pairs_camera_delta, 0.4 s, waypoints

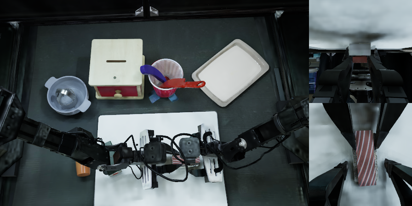R 100 158 844, -55 33 77, -6 -93 35, 55. L 64 157 823, 90 10 43, -6 -93 35, 23. Camera 866, 0 -35 -94

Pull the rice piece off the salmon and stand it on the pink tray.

R: position x=-2 y=+0 z=-2 rotation rx=-0.1 ry=-0.3 rz=+0.0 grip=-1 | L: position x=+1 y=-3 z=+0 rotation rx=+0.4 ry=+0.4 rz=-0.7 grip=-10
